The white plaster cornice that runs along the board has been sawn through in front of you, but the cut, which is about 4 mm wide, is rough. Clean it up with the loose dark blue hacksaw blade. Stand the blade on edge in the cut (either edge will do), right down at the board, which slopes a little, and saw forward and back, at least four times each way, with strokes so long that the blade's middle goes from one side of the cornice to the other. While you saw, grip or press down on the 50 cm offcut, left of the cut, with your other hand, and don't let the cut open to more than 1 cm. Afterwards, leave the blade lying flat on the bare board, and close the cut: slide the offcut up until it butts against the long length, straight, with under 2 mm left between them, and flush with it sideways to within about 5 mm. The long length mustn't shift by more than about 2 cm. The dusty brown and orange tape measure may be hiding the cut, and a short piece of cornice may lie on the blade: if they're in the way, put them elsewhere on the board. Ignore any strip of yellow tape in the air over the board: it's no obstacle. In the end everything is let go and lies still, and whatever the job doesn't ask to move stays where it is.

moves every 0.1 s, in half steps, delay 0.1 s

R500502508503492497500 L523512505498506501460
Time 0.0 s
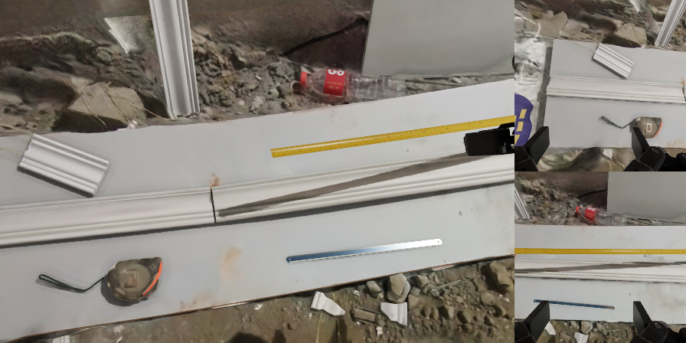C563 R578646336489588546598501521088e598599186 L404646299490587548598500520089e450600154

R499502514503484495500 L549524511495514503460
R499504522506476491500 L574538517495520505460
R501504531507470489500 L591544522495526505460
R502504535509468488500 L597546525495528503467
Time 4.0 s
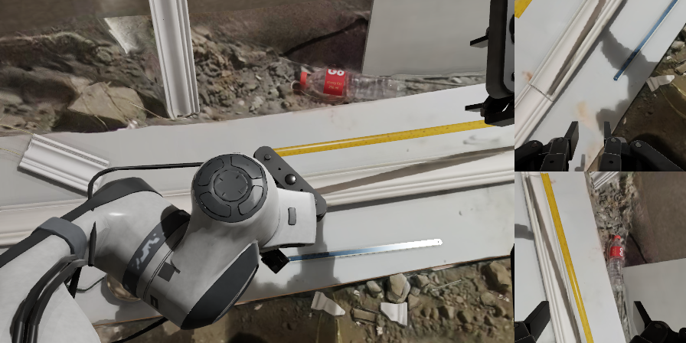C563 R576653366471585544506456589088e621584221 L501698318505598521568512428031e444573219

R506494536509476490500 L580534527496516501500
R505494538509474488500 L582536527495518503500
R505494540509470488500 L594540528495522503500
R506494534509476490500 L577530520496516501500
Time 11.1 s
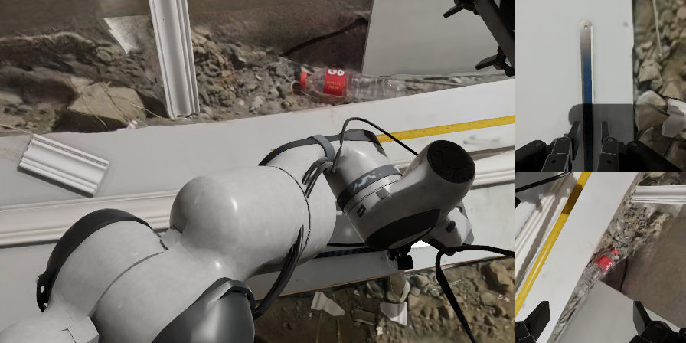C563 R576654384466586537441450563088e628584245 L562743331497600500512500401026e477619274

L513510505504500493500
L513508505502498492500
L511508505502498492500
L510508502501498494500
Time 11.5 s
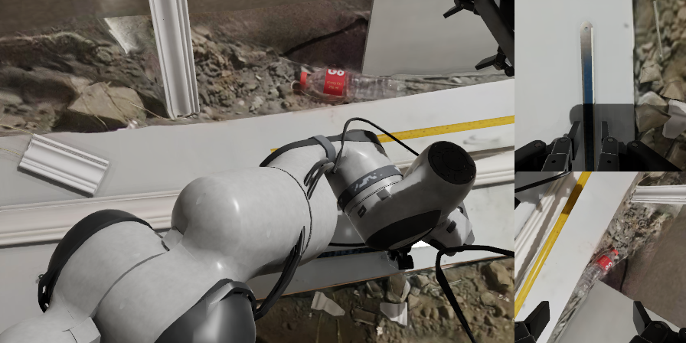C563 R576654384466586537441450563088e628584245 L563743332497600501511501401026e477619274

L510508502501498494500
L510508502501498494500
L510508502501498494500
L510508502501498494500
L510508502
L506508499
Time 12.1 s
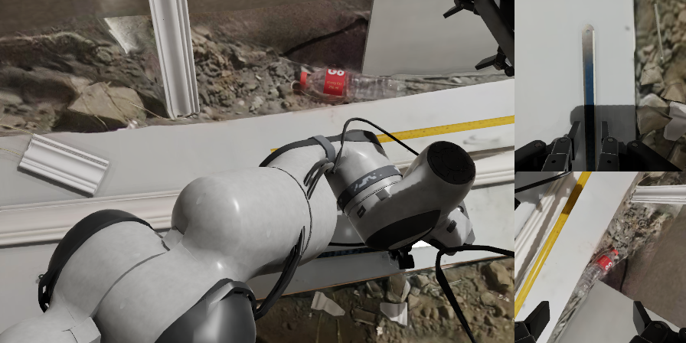C563 R576654384466586537441450563088e628584245 L564743332498600501511502401026e477619274

L502508499
L501508496
L501508496
L501508496
L501508496
L501508496
L501508496
L501508496
L499508496
L499504496
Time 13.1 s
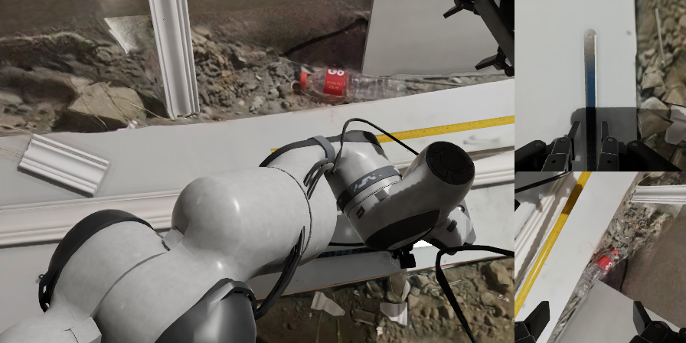C563 R576654384466586537441450563088e628584245 L564743332499600502512502401026e477619274

L499502496
L499502496498500500474
L499502496498500500474
L497502495498500500478
L497500493498500500488
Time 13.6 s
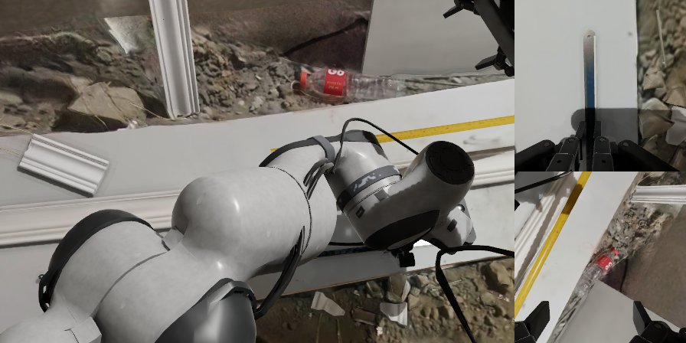C563 R576654384466586537441450563088e628584245 L564743333500600502512502401012e477619274

L497500493498500500488
L497500493498500500488
L497500493
L497500493
L497500493
L497500493
L497500493
L497500493
L497472493
L497444493
L475424494493496496490
L451404497487494495490
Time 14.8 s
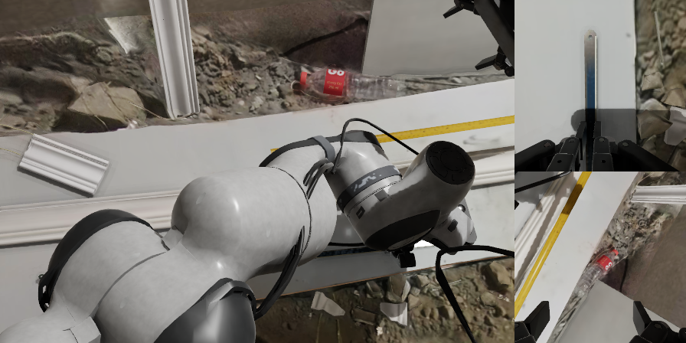C563 R576654384466586537441450563088e628584245 L565743332500600502512501401012e476618274

L434404499484492496490
R485508494500500500460 L410418499481492495490
R468516486500500500460 L397436494477492495490
R456522479500500500461 L390450488473490494490
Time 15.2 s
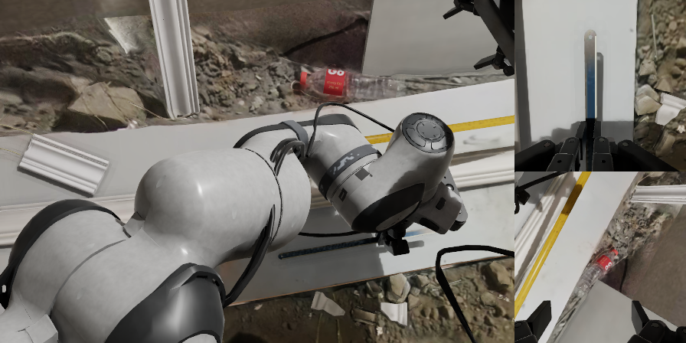C563 R576655384465586537441449563080e628584245 L558734334506600495518494402012e469612275

R461516483500502498472 L413460486479494495490
R450520476499502498482 L415462486479494495490
R439526471499504498492 L415458484477494493490
R428534465 L408456482473492492490
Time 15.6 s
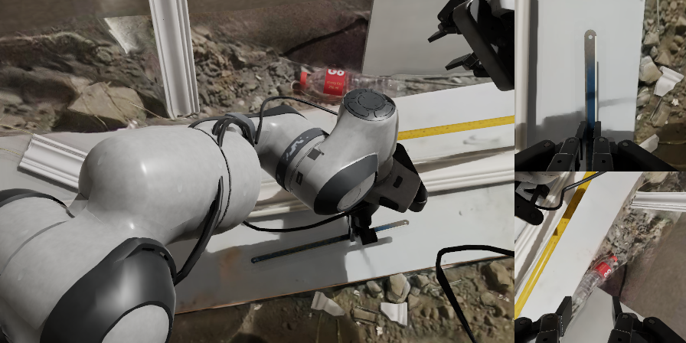C563 R569658381465586537441449562047e627583244 L545732334511598484524482405012e459608276

R445530473 L425456486481494493490
R445534473 L420456489479494493490
R443536472 L419454487477494493490
R432540467 L409452485474492490490
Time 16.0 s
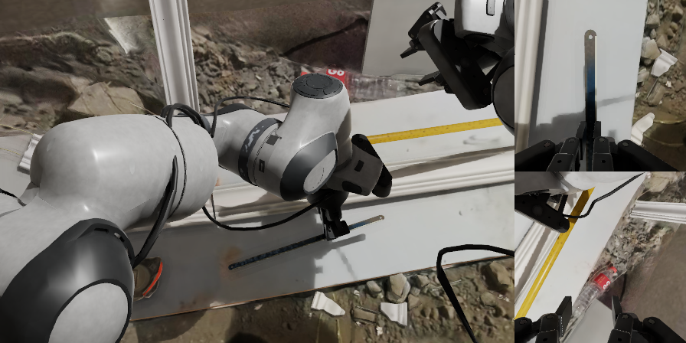C563 R559662377465586537441449563047e625582244 L534731334517595475529471409012e451605277

R448534475 L429456489481496493490
R446536475 L424456490480496491490
R442536474 L423454488478494491490
R431540469 L415452486474492488490
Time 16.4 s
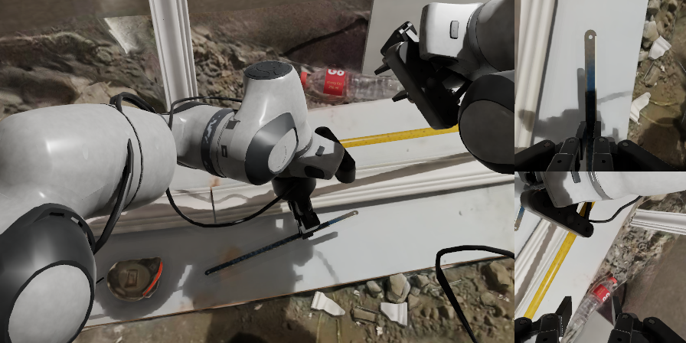C563 R550666372465586537441449563047e622581245 L522729334522591466532460414012e443604278

R446534477 L430454490481496492490
R442536476 L426454491480494489490
R438538475 L426452491478494489490
R427542470 L418450489475492486490
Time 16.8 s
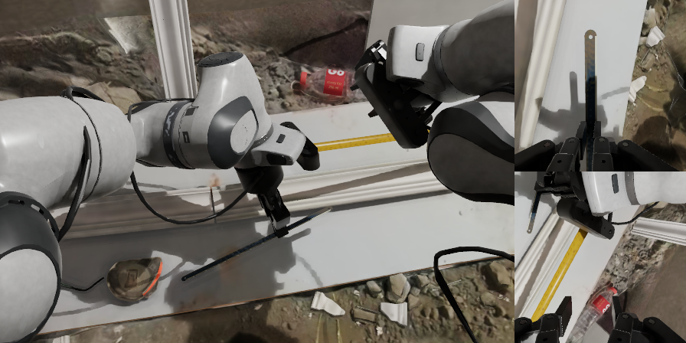C563 R541671368465586537441449563047e618579246 L511728334529586459536450421012e436603278

R441534478 L436454493480496489490
R438538477 L431454496480494487490
R436538477 L429454496478494487490
R425542470 L421454496475492486490
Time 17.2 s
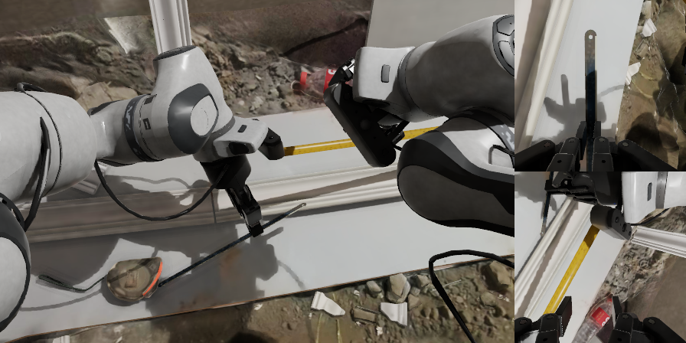C563 R531675363465586537441449563047e613577248 L499725333536580452538441429012e429603278

R441536478 L436458499480496487490
R438538477 L433458505481494485490
R436540477 L432458509479494485490
R424544472 L424458509475492484490
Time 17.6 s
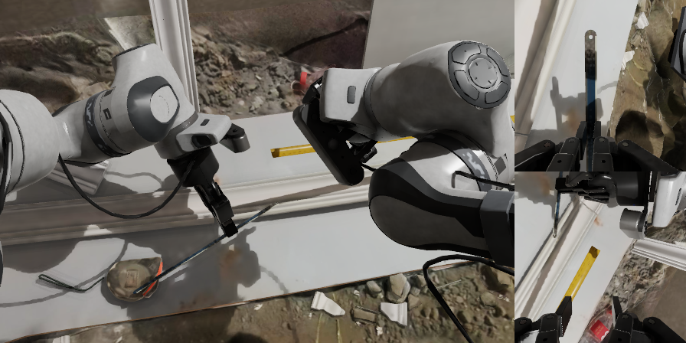C563 R522679359465586537441449562047e607575251 L488723332542573446539432438012e423604277

R440538478 L442464511479494485490
R438542477 L437464514479492483490
R433542478 L433464513477492482490
R424546472 L421460512476490480490
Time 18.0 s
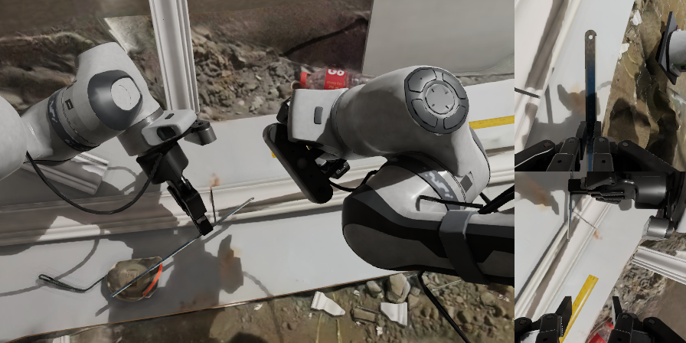C563 R512684355465586537441449562047e600574253 L477721332548566442539425448012e417606278

R439538479 L439462514481494483490
R435542479 L447464514483494484490
R433542480 L456464514485496484490
R422544475 L454462512483496484490
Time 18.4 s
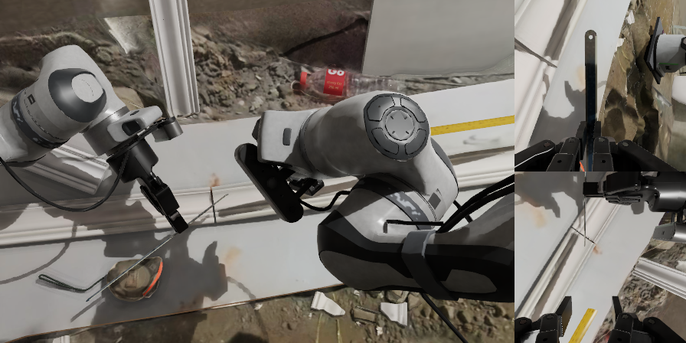C563 R503689350465586537440449562047e592573256 L467720332555557439538418458012e412610279

R436536485 L466464513489498487490
R431542488 L476468513492500490490
R428546491 L491470512496502491490
R422548490 L500470510497504493490
